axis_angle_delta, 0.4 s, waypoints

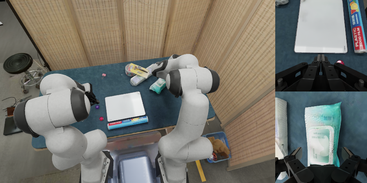R 604 -236 78, 15 16 -98, -67 -71 -22, 85. L 377 262 138, 9 -49 -86, -98 -19 0, 1. Camera -193 -12 1140, 55 -2 -84, -2 -100 1

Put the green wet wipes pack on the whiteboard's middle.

right position: 0.2 0.1 -2.5; rotation: 0.57 -0.58 0.58 0.2; gripper: 8.1
left position: 0.0 0.0 0.0; rotation: 0.61 0.37 0.70 0.2; gripper: 0.0
